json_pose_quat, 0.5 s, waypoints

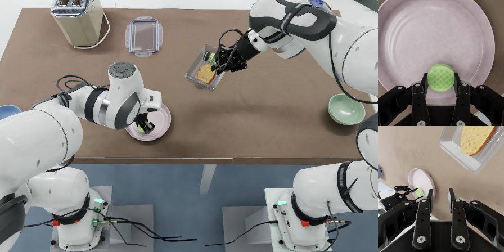R 427 -92 173, -6 65 -76, 1 -76 -65, 28. L 268 181 24, 0 -1 -100, -69 -72 1, 43. Camera -167 9 911, 45 0 -89, 1 -100 1
{"right": {"position": [0.427, -0.092, 0.173], "rotation": [0.348, -0.937, -0.015, 0.027], "gripper": 0.028}, "left": {"position": [0.268, 0.181, 0.024], "rotation": [0.003, 0.928, -0.373, -0.001], "gripper": 0.043}}

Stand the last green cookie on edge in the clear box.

{"right": {"position": [0.415, -0.091, 0.180], "rotation": [0.383, -0.923, -0.032, 0.016]}, "left": {"position": [0.286, 0.149, 0.085], "rotation": [0.060, 0.891, -0.445, 0.063]}}
